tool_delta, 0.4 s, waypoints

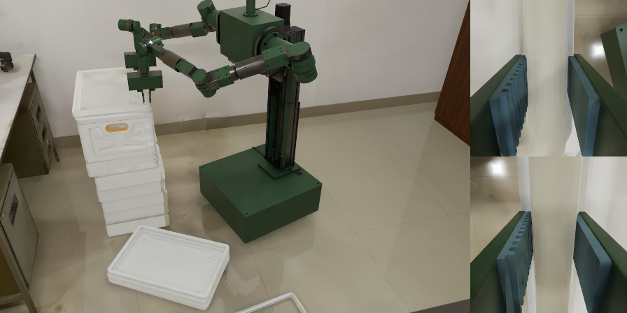R -484 894 2014, -2 100 -1, -96 -3 -26, 23. L -420 887 1777, -9 97 24, 96 3 26, 23. Base. Head -8 49. Camera 1666, 0 56 83, 100 0 0

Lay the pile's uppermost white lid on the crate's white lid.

R500500502500500500477 L500500502500500500477 B500500500 E500499
